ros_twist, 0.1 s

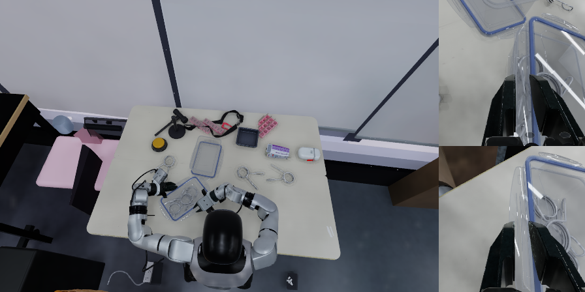R 191 123 91, -38 71 -59, 73 62 28, 15. L 292 235 93, 38 -71 -58, -66 -65 36, 15. Camera -98 10 1175, 49 3 -87, 6 -100 1

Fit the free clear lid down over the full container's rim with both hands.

right_twist: {linear: {x: 0.000, y: 0.024, z: -0.013}, angular: {x: 0.04, y: 0.00, z: 0.00}}
right_gripper: {position: 0.000}
left_twist: {linear: {x: 0.001, y: 0.024, z: -0.010}, angular: {x: 0.00, y: 0.00, z: 0.00}}
left_gripper: {position: 0.000}
